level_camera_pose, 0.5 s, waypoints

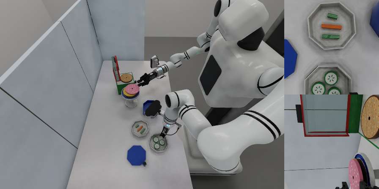R -16 576 568, -80 7 -59, 6 100 4, 27. L 125 685 277, 0 100 0, 59 0 81, 0. Camera 730, 0 77 64, 100 0 0
R496644392420507441506600504027 L531671319500600500559500581000

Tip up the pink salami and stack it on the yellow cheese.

R493644390420508441506600504028
